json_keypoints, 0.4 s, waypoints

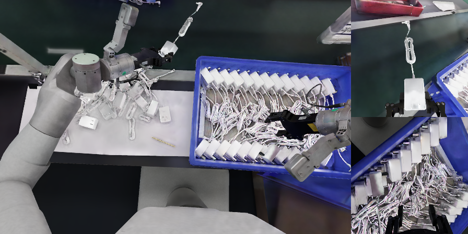R 288 -235 151, 10 38 -92, 59 72 36, 47. L 513 90 130, 53 -67 -51, -58 -73 36, 36. Camera 159 37 767, 23 2 -97, 4 -100 -1
{"right": {"points": [275.6, -280.0, 261.6, 268.2, -259.1, 139.0, 308.2, -210.8, 163.2]}, "left": {"points": [449.4, 170.9, 192.0, 497.1, 69.7, 140.5, 529.4, 110.3, 120.5]}}

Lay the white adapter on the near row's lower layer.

{"right": {"points": [325.3, -237.3, 296.9, 354.7, -199.3, 181.8, 373.4, -149.1, 223.0]}, "left": {"points": [375.0, 50.2, 198.0, 426.4, -53.7, 165.7, 438.4, -42.4, 154.3]}}
